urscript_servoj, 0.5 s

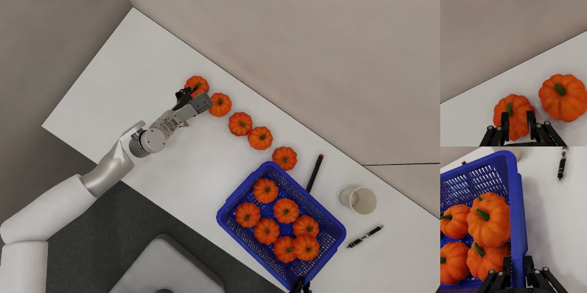R joints -4 23 -1 -122 65 45 -32, 463 -223 92, 78 19 -59, -6 -92 -38, 17. L joints -73 46 77 -58 -61 31 5, 706 393 114, 78 8 -62, -19 -91 -36, 23. Camera 566 191 1012, 6 5 -100, 63 -78 0
servoj([-0.0740, 0.3984, -0.0261, -2.1266, 1.1334, 0.7850, -0.5664]) # right
rq_move(195) # right
servoj([-1.2813, 0.7963, 1.3415, -1.0069, -1.0727, 0.5368, 0.0816]) # left
rq_move(174) # left

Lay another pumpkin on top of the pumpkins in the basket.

rq_move(255) # right
servoj([-1.2855, 0.7790, 1.3548, -0.9283, -1.0506, 0.4955, 0.0378]) # left
rq_move(171) # left
